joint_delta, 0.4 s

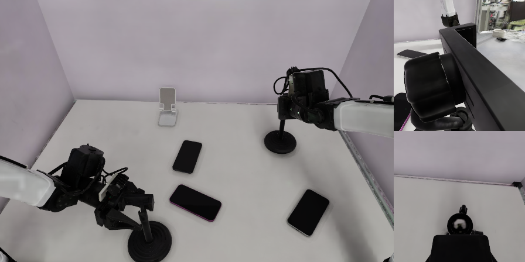R joints 21 100 71 -3 20 6, 494 -270 201, 86 -3 -51, 2 -100 9, 35. L joints -30 88 24 25 77 37, 143 130 135, -34 -93 -15, -94 34 3, 51. Camera -170 4 676, 75 1 -67, 2 -100 1

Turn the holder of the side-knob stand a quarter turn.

R501502503481501502479 L500497499506499496501
